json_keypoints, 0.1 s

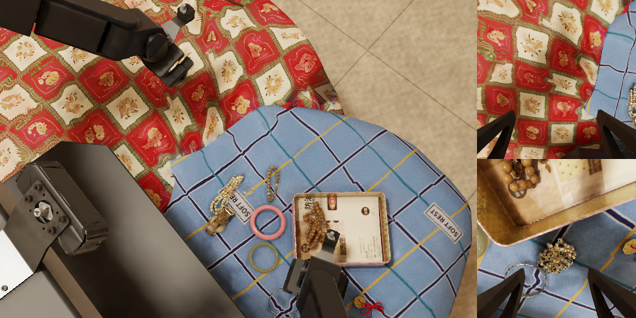R 342 -198 51, 1 -4 -100, 50 -87 4, 70. L 387 327 208, 19 1 -98, 12 -99 1, 89. Camera 137 -203 1285, 21 25 -95, 77 -64 0
{"right": {"points": [340.6, -193.4, 170.8, 319.9, -158.9, 49.1, 364.4, -236.6, 52.5]}, "left": {"points": [364.1, 325.2, 325.7, 393.7, 273.1, 208.5, 381.2, 380.9, 207.6]}}

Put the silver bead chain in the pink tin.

{"right": {"points": [340.4, -194.1, 166.2, 319.2, -159.3, 44.7, 363.8, -237.4, 47.9]}, "left": {"points": [364.1, 325.2, 325.8, 393.8, 272.4, 208.5, 381.1, 381.5, 207.6]}}
